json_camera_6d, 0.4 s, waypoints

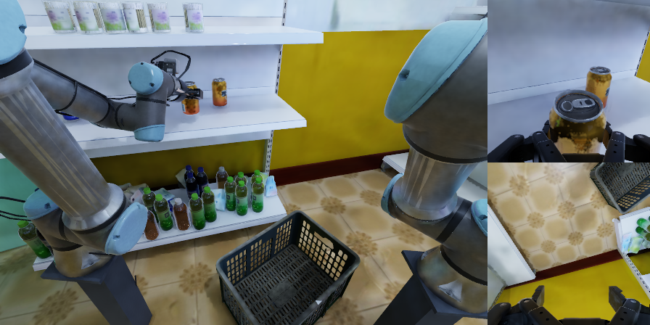R 623 -249 642, 4 45 89, -99 -6 8, 88. L -203 -250 849, 13 -14 98, 99 8 -12, 67. Camera 1086, 0 -82 -57
{"right": {"position": [0.623, -0.249, 0.642], "rotation": [-0.090, 0.893, -0.441, -0.995, -0.062, 0.079], "gripper": 0.088}, "left": {"position": [-0.203, -0.250, 0.849], "rotation": [0.064, -0.986, -0.152, 0.990, 0.083, -0.117], "gripper": 0.067}}

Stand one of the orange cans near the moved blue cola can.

{"right": {"position": [0.623, -0.249, 0.642], "rotation": [-0.090, 0.893, -0.441, -0.995, -0.062, 0.079], "gripper": 0.088}, "left": {"position": [-0.351, -0.266, 0.870], "rotation": [-0.082, -0.985, -0.150, 0.982, -0.106, 0.154], "gripper": 0.026}}
